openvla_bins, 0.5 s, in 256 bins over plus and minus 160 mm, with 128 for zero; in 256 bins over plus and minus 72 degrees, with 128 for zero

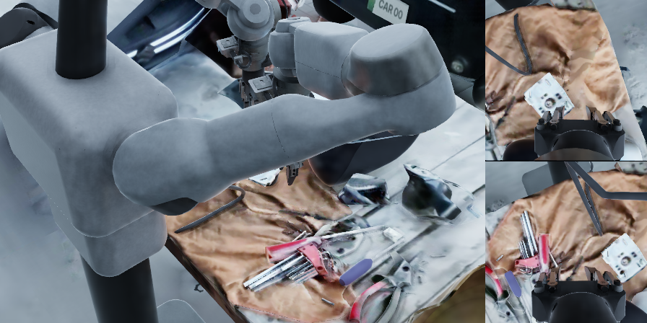R 89 24 1261, 0 74 67, -33 -63 70, 49. L 23 -87 1440, 0 75 67, -33 -63 70, 44. Camera 1015, 0 -75 -67

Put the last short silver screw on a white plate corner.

128 128 128 128 128 128 143 80 89 138 127 128 128 144
